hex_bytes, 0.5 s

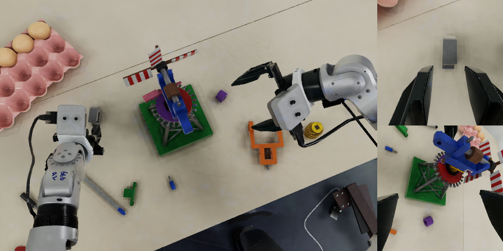R 101 631 219, -81 58 -7, -44 -53 72, 81. L -206 774 223, 2 71 70, 100 0 -3, 32. Camera 829, 0 96 28, 100 0 0

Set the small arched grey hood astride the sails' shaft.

78175D7245F69FEB990008018108037F47FE8069FA
